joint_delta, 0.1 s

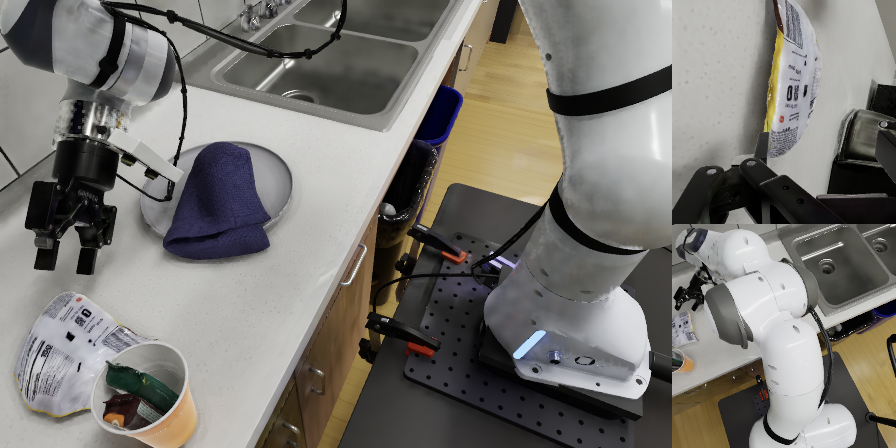R joints -12 41 20 -97 46 111 -43, 589 255 163, -27 80 -54, -19 50 84, 77. Camera 129 420 625, 28 -61 -74, -91 -41 0

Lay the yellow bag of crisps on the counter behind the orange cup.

R482418495464489457531510
